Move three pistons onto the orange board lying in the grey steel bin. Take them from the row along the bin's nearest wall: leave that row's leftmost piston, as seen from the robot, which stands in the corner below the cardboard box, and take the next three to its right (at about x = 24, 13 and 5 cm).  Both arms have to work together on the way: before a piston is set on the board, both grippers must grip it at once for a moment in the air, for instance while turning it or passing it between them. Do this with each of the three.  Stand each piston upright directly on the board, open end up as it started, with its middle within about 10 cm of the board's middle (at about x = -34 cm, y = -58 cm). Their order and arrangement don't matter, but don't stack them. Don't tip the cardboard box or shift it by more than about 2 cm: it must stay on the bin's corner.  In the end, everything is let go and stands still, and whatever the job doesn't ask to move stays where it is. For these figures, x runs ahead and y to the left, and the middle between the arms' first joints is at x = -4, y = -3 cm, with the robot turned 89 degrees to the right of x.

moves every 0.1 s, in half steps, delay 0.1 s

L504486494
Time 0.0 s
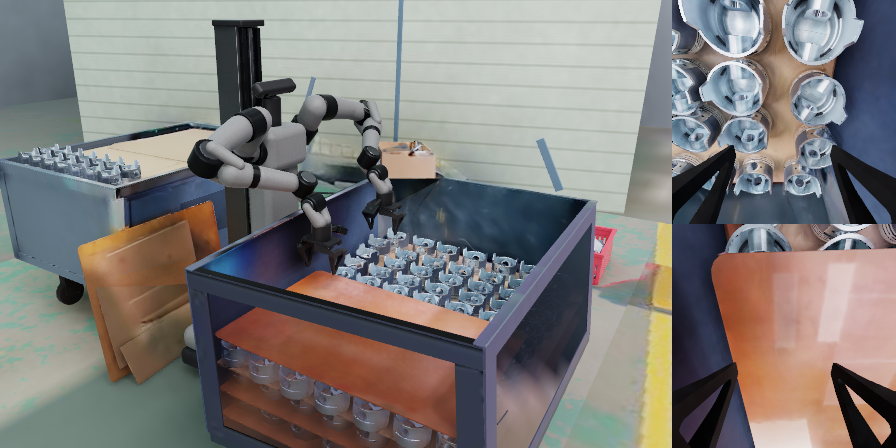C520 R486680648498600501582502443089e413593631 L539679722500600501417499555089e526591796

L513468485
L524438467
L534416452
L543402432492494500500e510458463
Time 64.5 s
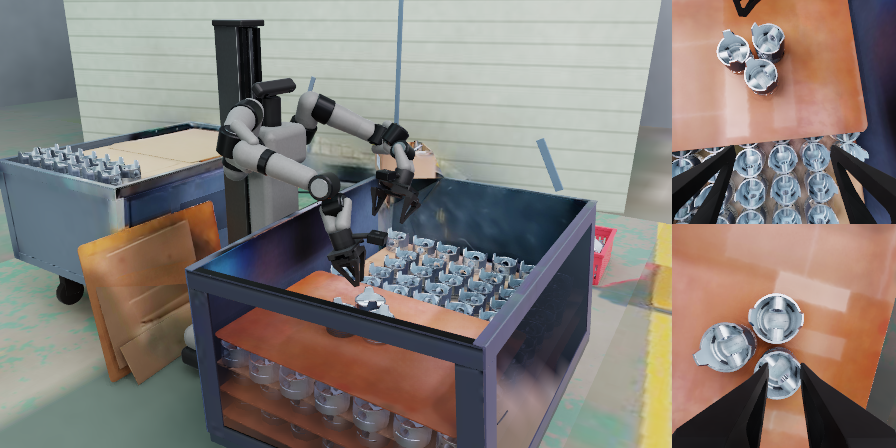C520 R511660584534592484465496406029e431582632 L533639642464584459422497563089e538603747

hold
hold
hold
hold
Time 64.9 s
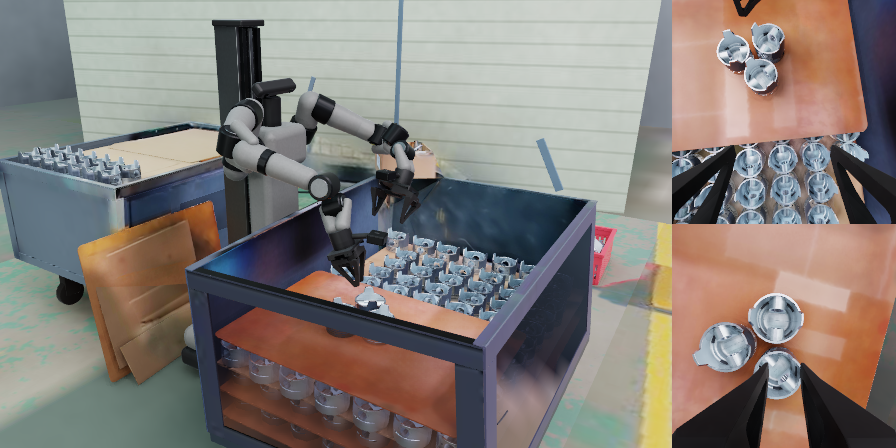C520 R511660584534592484465496406029e431582632 L533639642464584459422497562089e538603747

hold
hold
hold
hold
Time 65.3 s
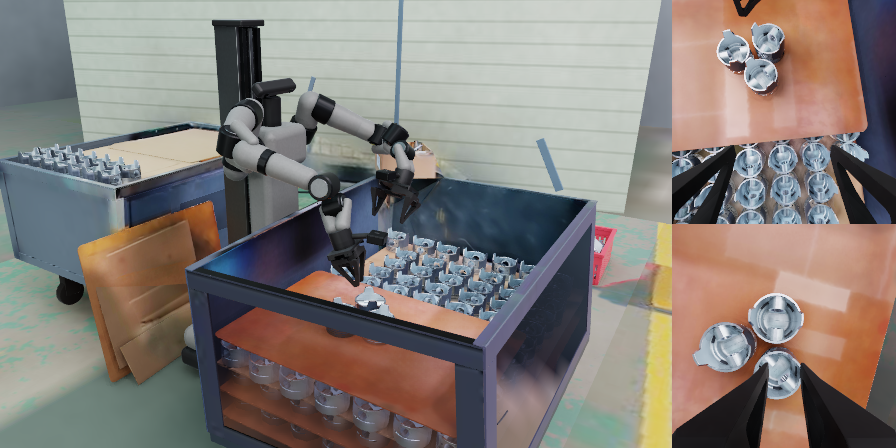C520 R511660584534592484465496406029e431582632 L533639642464584459422497562089e538603747

done
